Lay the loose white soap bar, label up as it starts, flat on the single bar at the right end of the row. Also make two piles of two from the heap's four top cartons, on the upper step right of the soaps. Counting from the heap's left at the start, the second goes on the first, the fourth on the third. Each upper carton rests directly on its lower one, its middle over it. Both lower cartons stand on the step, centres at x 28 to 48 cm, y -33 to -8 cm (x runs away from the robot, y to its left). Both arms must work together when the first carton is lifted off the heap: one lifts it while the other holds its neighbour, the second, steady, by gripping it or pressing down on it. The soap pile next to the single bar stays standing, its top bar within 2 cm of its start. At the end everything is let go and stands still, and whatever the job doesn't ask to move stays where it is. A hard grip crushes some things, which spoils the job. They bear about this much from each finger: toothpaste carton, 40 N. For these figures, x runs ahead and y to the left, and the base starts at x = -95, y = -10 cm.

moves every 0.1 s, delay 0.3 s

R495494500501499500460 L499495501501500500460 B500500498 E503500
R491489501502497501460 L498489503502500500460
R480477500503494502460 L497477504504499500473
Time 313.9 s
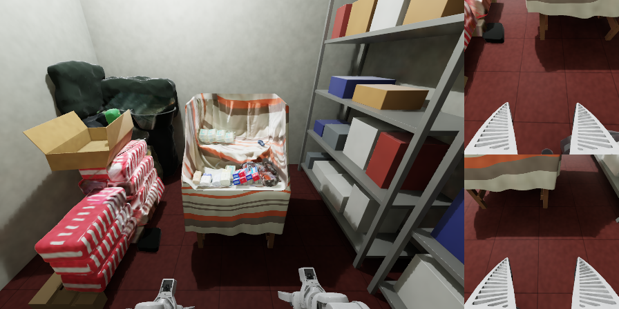C527 R561710356499585552600500502119e552608235 L444716347496588548600504501119e437608232 E500527

R472467500505491502460 L496468504505498500500
R467461500506490503460 L495463504505498500500
R468460499506490503460 L495462504506499500500
R467460500506490503474 L495462505506499501500
R466460500506490503500 L496462504506498500500
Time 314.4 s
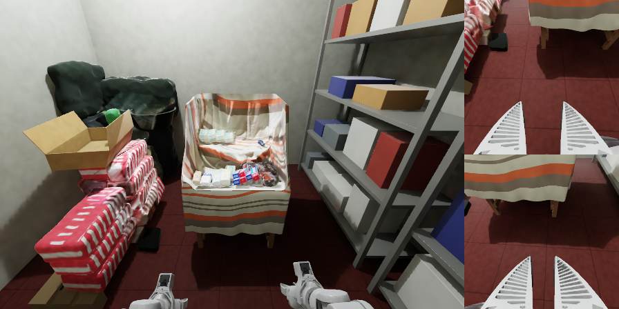C527 R552698359491581558599502512034e553607230 L442705350495584553600504503073e437607228 E500527

R465459500506490503500 L495461505506498500500
R465459500506490503500 L495462505506498500500
R465459500506489503500 L496461505506498500500
R465459500507489503500 L496461505506498500500
R466459501507490503500 L495461505506498500500
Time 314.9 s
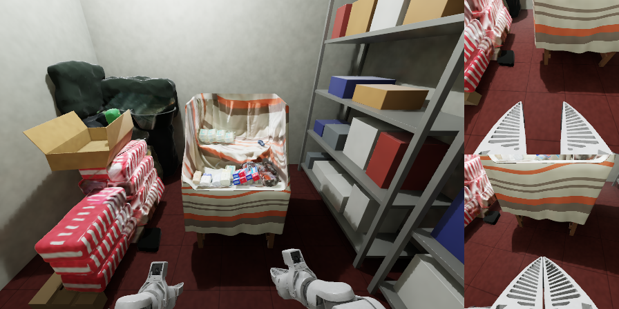C527 R535676361476573564595505529000e558607224 L440685353493578563600505506073e438605221 E500527

R465458502507490503500 L495462505506498500500
R465457503507489503500 L495461505506499500500
R465456503507489503500 L495461505506499500500
R465456504507490503500 L496461506506498500500
R465455504507490503500 L497461506506498500500
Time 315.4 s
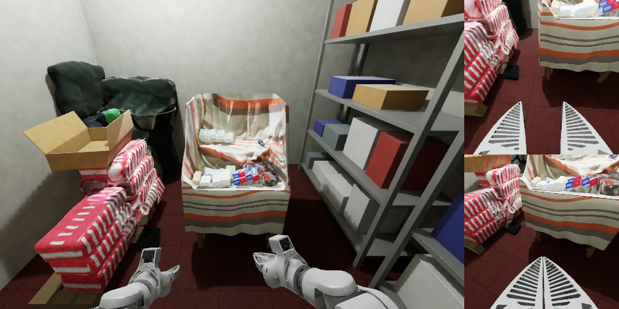C527 R517655361460563567588505547000e563607224 L437664356490570571599504509073e439604216 E500527

R465455504507489503500 L496461506506499500500
R465455504507489503500 L496461506506499500500
R468458504507491502500 L497463506506499500500
R470461504506491502500 L497465506506499500500
R476468503505492502500 L497472505504499500500
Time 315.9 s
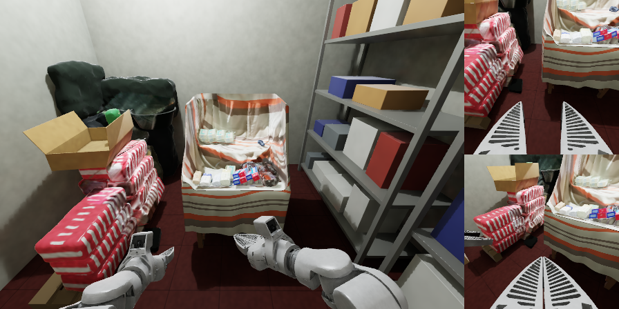C527 R499633363445552565578503563000e567608231 L435644360488562578599504512073e440604215 E500527

R481474503504494502500 L497477504503499500500
R486483501503496501500 L498484503503499500500
R491489501502498501500 L498490502
R495494500 L499494501
R497497499 L500497501
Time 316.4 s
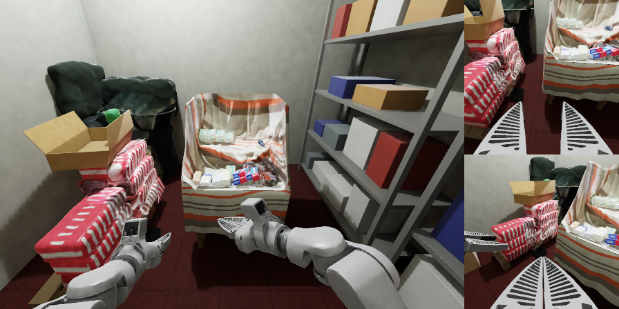C527 R487617364435545562569500573000e568609241 L434630362487555582599503514073e441604216 E500527

R497498499
R498499499
R498499499
R498499499
R498499499
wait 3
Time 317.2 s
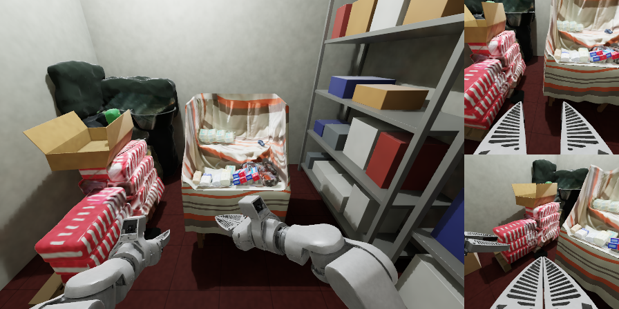C527 R485616365434544561568499573000e568609242 L433628362486554583599503514073e441605216 E500527

B505499499
B510498499
B514497498
B518496497
B520495497
B521494497
B521494497
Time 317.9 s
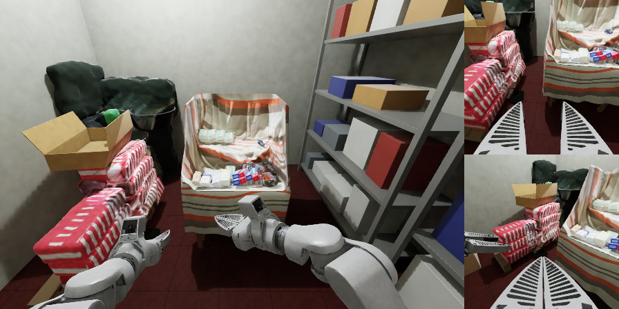C528 R487620361435543562569500572000e568614238 L435633359487554583599503513073e441609214 E500527

B521494497
B521494497
B521494497
B521494497
B521494496
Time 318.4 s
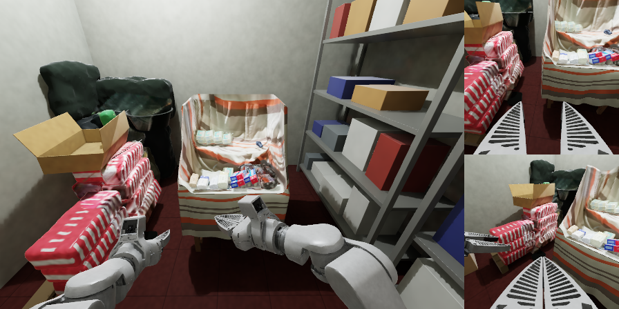C527 R487614366436543563570500571000e566608242 L435627366489554583599503512073e439603220 E500527

B521494496
B521494497
B521494497
B521494497
B520494497
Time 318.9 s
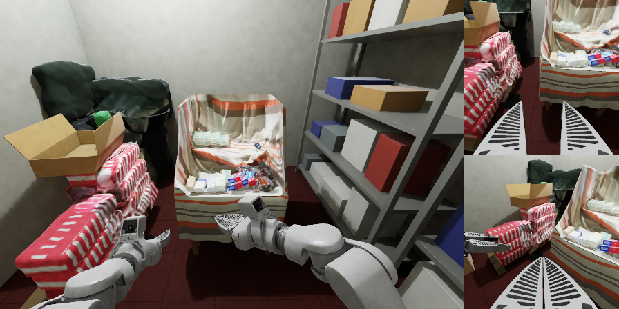C526 R491617365435543562569500572000e572610241 L439629363488554583599503513073e444606217 E500527

B520494497
B520494497
B521494496
B521494496
B521494496
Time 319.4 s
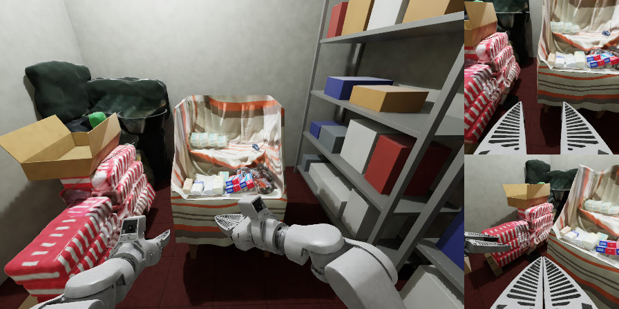C527 R486619363435543563569500572000e567613239 L435632362488554583599503512073e439608216 E500527

B521494497
B521494497
B521494497
B521495497
B521495497
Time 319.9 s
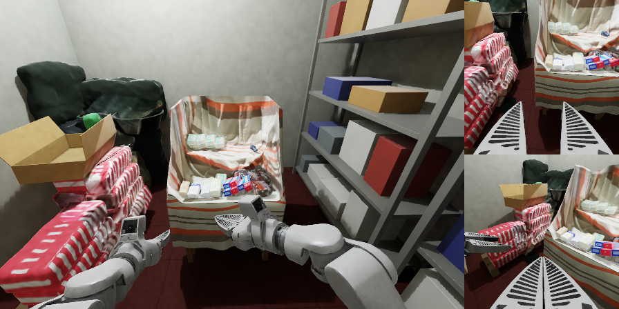C527 R489618363435543562569500572000e570612239 L437631361487554583599503513073e443607215 E500527

B521495497
B521494497
B521494497
B521494497
B521494497
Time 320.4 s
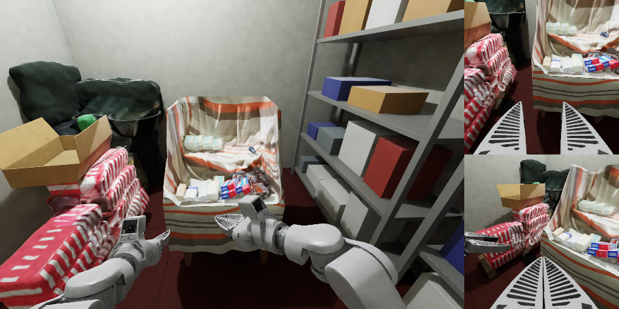C527 R489618363435543562569500573000e571611240 L438630361487554583599503514073e444607215 E500527

B521494497
B521494496
B521494496
B521494497
B521494497
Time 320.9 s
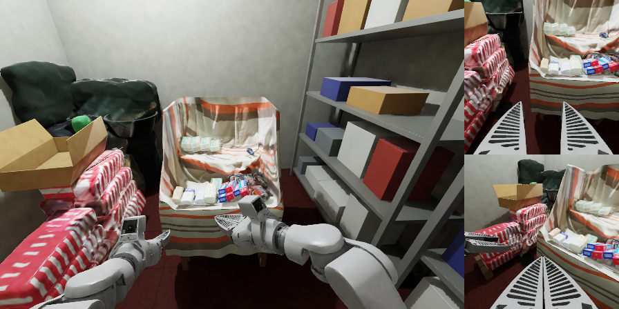C528 R487618363435543563569500572000e568612239 L436631361488554583599503513073e441607215 E500527

B521494497
B520494497
B520494497
B520494497
B521494496
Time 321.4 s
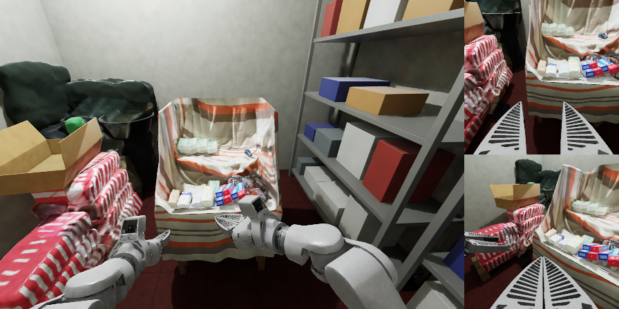C528 R490620363435543562569500573000e571614240 L438633361487554583599503513073e444610216 E500527

B521494496
B521494497
B521495497
B521495497
B521495497
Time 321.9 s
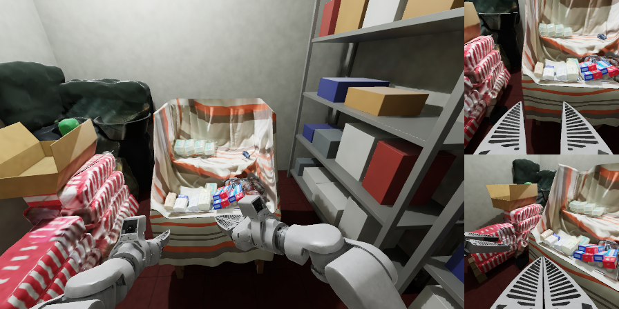C527 R487615364435543562569500572000e568609241 L435628363487554583599503513073e441605217 E500527

B521494497
B521494497
B521494497
B521494496
B521494496
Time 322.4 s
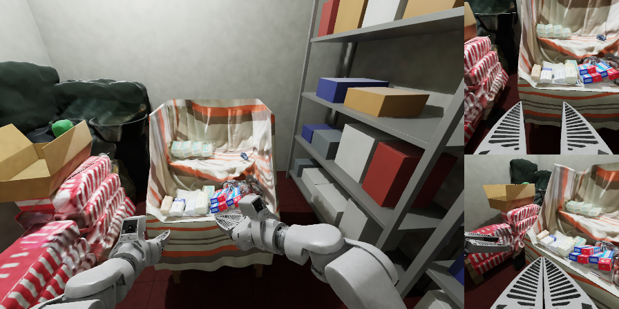C527 R488618362435543563569500572000e569612238 L437631361488554583599503512073e442607215 E500527

B521494497
B521494497
B521494497
B521494497
B521494497
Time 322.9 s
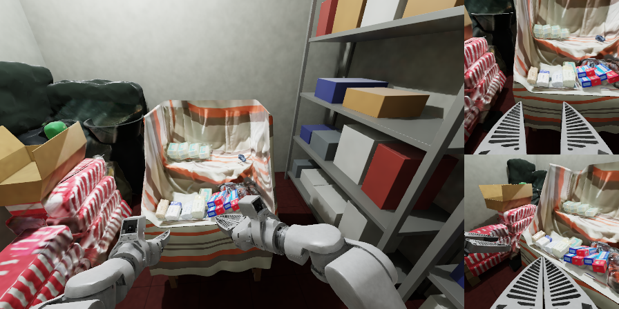C528 R489618361434543562568500573000e571612239 L437631359487554583599503514073e444607214 E500527

B521494497
B521494497
B521494497
B521495496
B521495496
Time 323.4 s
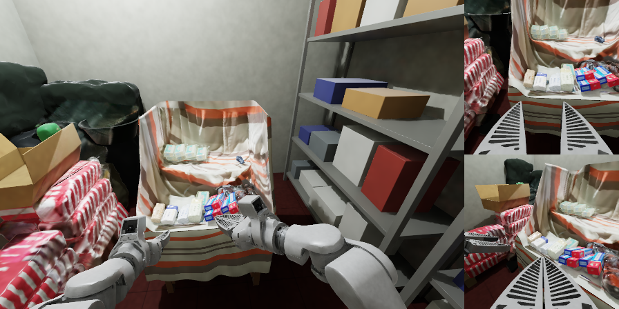C527 R489614363435543562569500572000e570608239 L438627362488554583599503513073e443603216 E500527

B521495496
B521494497
B521494497
B521494497
B521494497
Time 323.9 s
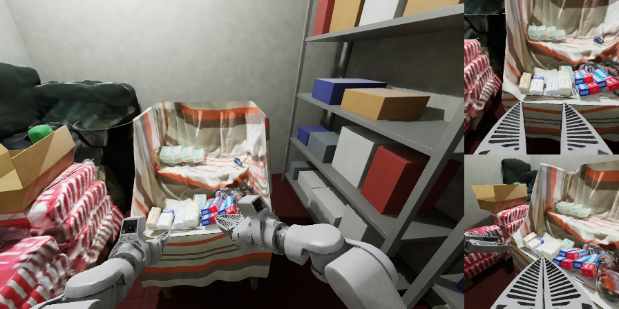C528 R487616360435543562569500572000e568610236 L436629358488554583599503513073e441606212 E500527

B521494497
B521494497
B521494497
B521494497
B521494497
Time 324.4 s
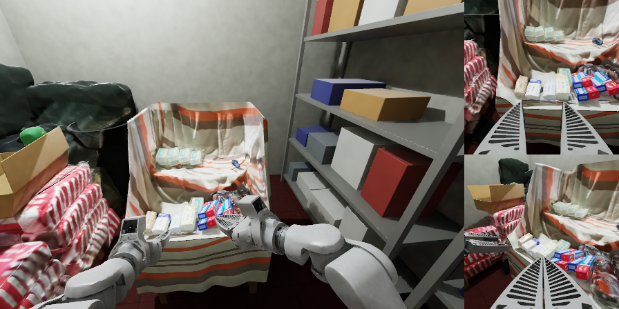C527 R491617366435543562569500572000e572611243 L439630365488554583599503513073e444606219 E500527

B521494497
B521495497
B521495497
B521495496
B521494496
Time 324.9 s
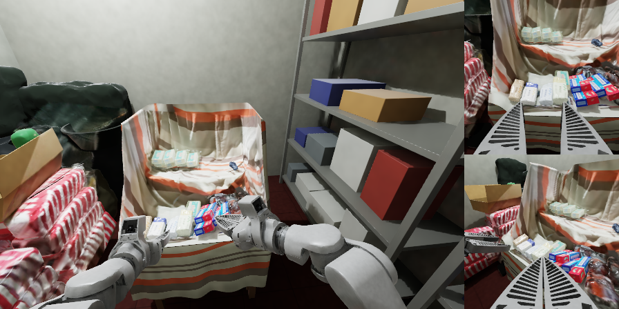C527 R487622362435543562569500572000e568616238 L435635360488554583599503513073e440611214 E500527

B521494496
B521494497
B521494497
B521494497
B521494497
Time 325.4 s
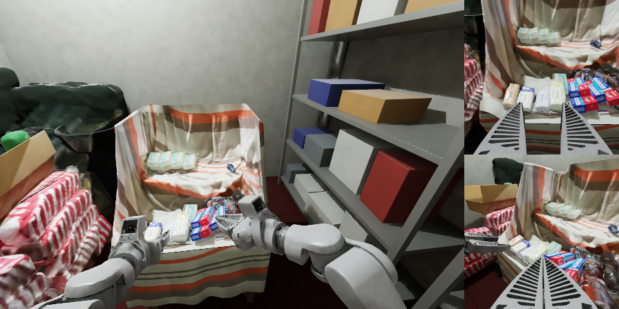C527 R488617362434543562568500573000e570611239 L437630360487554583599503514073e443606214 E500527

B521494497
B521494497
B521494497
B521495497
B521495497
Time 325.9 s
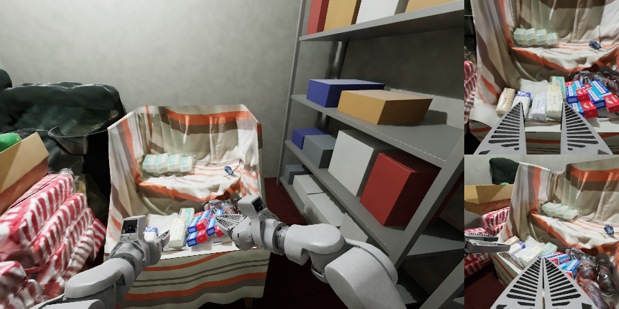C527 R488618363435543562569500573000e570612240 L437631361487554583599503513073e443608215 E500527

B521495497
B521494496
B521494496
B521494497
B521494497
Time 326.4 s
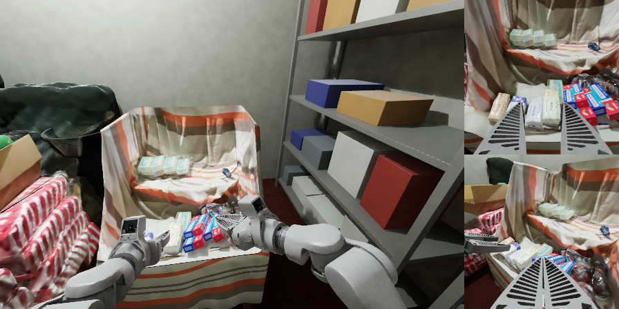C527 R489620363434543562568500573000e572614240 L438632361487554583599503514073e445609215 E500527

B521494497
B521494497
B521494497
B521494497
B521495497
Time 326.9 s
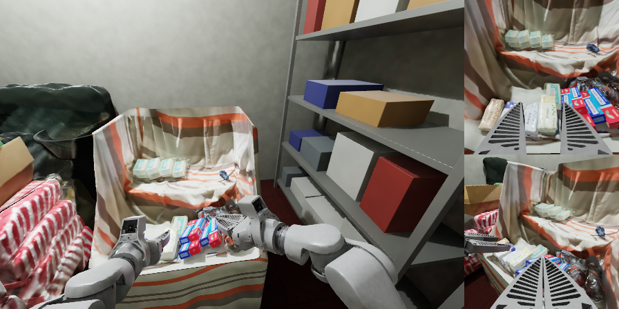C527 R489619362435543562569500573000e571613239 L438632360487554583599503513073e444609214 E500527

B521495496
B521495496
B521494496
B521494497
B521494497
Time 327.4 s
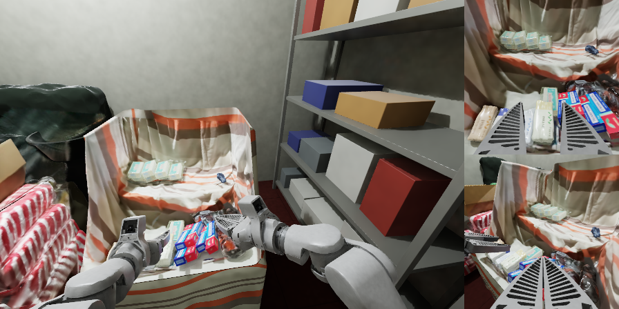C528 R488620361434543561568500573000e571613239 L436632359486554583599503514073e444609213 E500527

B521494497
B516495498
B511497499
B506498499
hold
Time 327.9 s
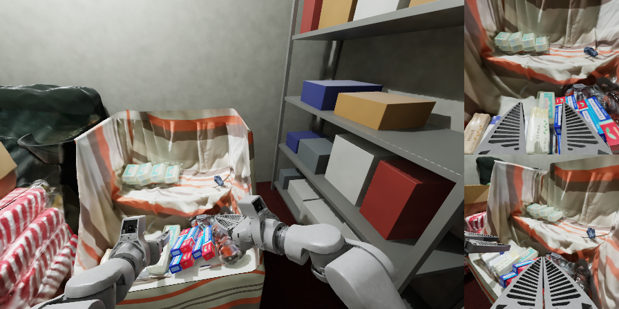C527 R491615359435543562569500572000e572609236 L440628358487554583599503513073e445604212 E500527

hold
hold
L502500502e499500501
L509500509501502500500e493501505
L519502517502505500500e485501510
L524504525503507500500e476501515
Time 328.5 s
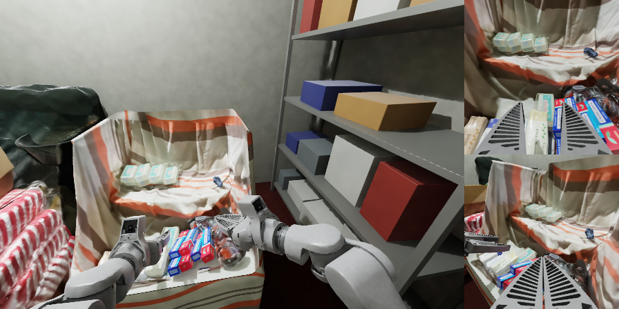C527 R486615366435543562569500573000e568609243 L434628364487554583599503514073e440605219 E500527

L527506528503508501500e470500520
L526509529502508501500e465498525
L521514528500507501500e462495529
L511517526499505501500e460491531
L501520524498502501500e460488530
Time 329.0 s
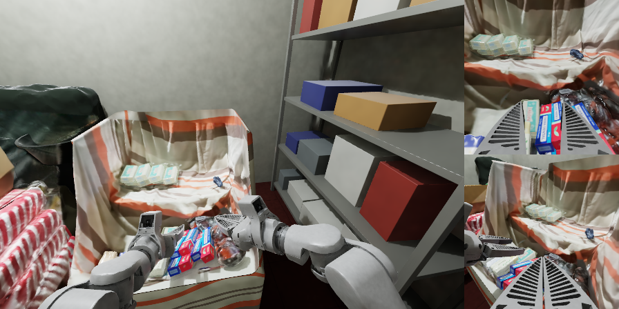C527 R486615366435543562569500573000e568609243 L446631374496552585600501503073e431605225 E500527

L489524521497499501500e462484530
L477524518496497502500e464482528
L468523514495495502500e468480525
L464520511495494502500e472481522
L463516509496494502500e477482518
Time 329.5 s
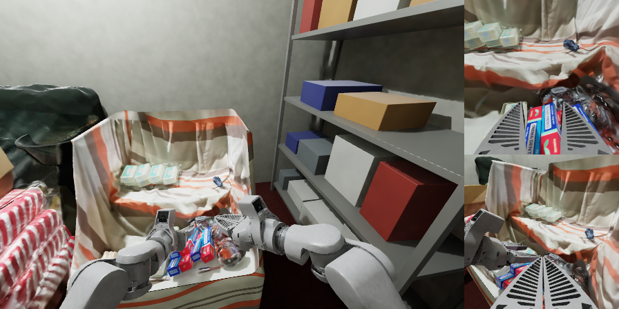C527 R486615366435543562569500573000e568609243 L450642384501556583600500499073e413600239 E500527

L469511506497495502500e483486513
L479506504498496502500e490491509
L491502502e496496504
L497499502
hold
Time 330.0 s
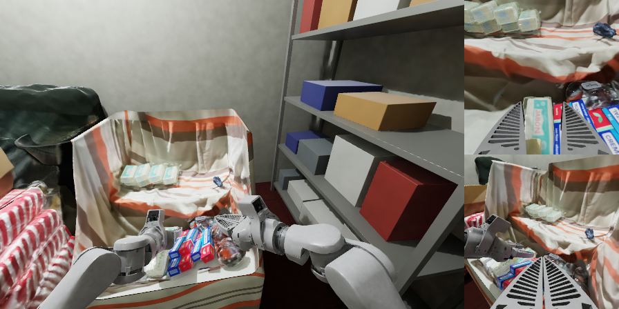C527 R486615366435543562569500573000e568609243 L436651388493563578600503507073e401592248 E500527

hold
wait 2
L499503501
L500506502
L500506502
L499504503500500500500
